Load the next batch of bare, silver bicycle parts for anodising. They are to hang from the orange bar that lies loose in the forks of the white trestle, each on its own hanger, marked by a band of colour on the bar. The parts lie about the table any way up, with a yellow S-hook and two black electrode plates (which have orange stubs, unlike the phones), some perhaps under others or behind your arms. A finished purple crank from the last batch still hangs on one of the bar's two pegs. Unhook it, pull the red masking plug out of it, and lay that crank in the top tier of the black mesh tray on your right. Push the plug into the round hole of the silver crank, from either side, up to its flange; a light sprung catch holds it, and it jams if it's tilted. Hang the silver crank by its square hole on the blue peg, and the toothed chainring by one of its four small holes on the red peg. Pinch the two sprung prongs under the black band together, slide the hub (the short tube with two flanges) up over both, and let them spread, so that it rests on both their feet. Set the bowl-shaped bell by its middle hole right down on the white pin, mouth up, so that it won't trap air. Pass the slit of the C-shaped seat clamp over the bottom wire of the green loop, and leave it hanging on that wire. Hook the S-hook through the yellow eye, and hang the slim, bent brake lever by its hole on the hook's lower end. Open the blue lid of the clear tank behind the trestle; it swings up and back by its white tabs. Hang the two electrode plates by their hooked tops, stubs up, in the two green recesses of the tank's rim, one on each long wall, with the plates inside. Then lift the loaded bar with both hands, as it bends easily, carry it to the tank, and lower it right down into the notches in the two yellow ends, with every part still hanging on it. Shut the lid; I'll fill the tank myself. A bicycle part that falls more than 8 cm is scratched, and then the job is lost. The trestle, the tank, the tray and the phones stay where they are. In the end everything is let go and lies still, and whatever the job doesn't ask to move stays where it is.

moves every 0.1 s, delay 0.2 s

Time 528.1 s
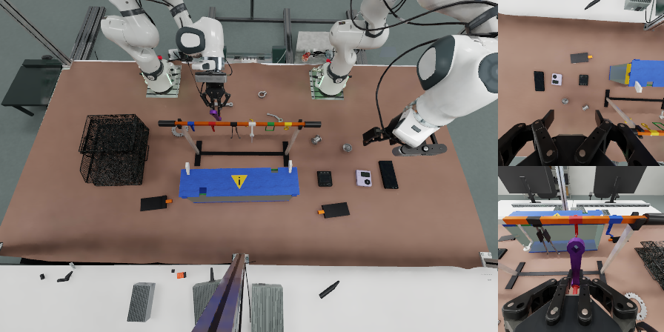C572 R460698375496570429400502508018e389596493 L605660320499600508400500497088e622593432

R500487505501512496490 L466501532504488504500
R500487506501515495490 L460502535504486504500
R502488504500512496490 L469501530503490503500
R503489504501513495490 L468501531503489503500
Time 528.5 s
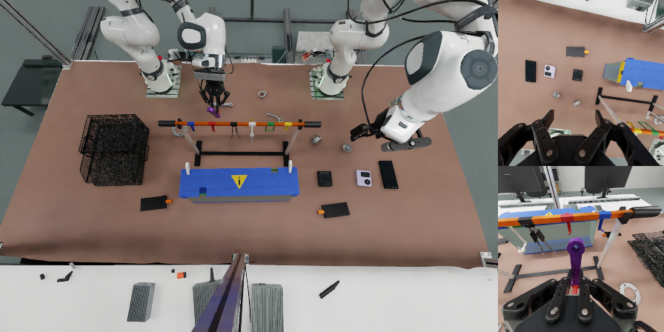C572 R458696378490573432402504518018e388596494 L595661326495599511401496486088e621592435

R502490505502514495490 L466502531503488504500
R502490506503516494490 L461503533504486505500
R504491505502513495490 L470502528503489503500
R505492505502513495490 L469502527502489503500
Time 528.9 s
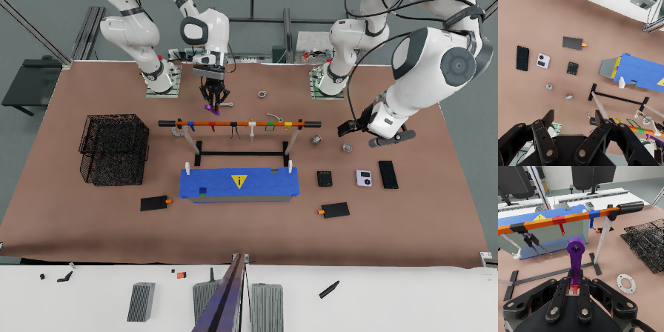C572 R457694380484575436405506531018e387596495 L585662332491599514403495475088e620592438

R505493506503514494490 L466502528502488504500
R504494508504516494490 L460503530502486505500
R506495506503513495490 L470502525501489503500
R507495506503513495490 L469502526501488503500
